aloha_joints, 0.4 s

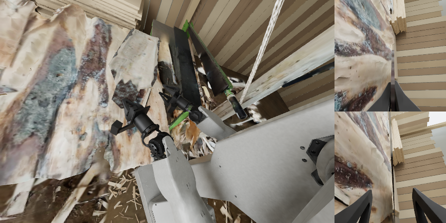R joints 7 -10 40 108 74 -7 6, 468 152 446, 79 61 -4, 17 -16 97, 49. L joints -37 5 11 -132 89 -10 -14, 403 361 484, 94 31 -12, 17 -14 98, 4. Camera 158 461 885, 34 -51 -79, -37 -85 38
[-0.654, 0.083, 0.190, -2.304, 1.545, -0.179, -0.249, 0.04, 0.120, -0.179, 0.706, 1.878, 1.291, -0.114, 0.112, 0.54]

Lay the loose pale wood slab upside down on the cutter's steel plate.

[-0.657, 0.086, 0.187, -2.307, 1.544, -0.184, -0.247, 0.00, 0.084, -0.172, 0.735, 1.863, 1.296, -0.155, 0.124, 0.54]
